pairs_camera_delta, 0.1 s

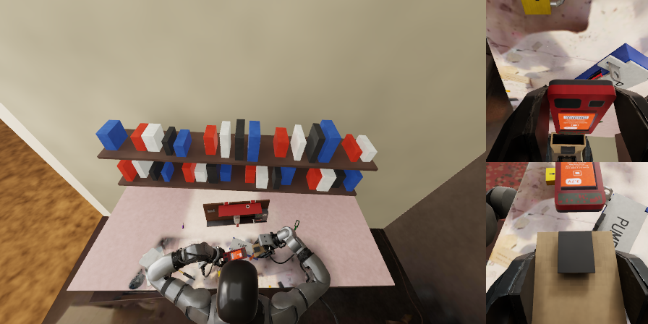R 68 420 872, -75 57 33, -23 -69 69, 54. L -85 450 859, 45 53 71, -26 -69 68, 47. Camera 1021, 3 -70 -72

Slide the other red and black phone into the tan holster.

R: position x=+0 y=+1 z=+0 rotation rx=+0.1 ry=+0.1 rz=+0.5 grip=-12 | L: position x=+5 y=-3 z=-1 rotation rx=+0.5 ry=+0.7 rz=-0.1 grip=-12
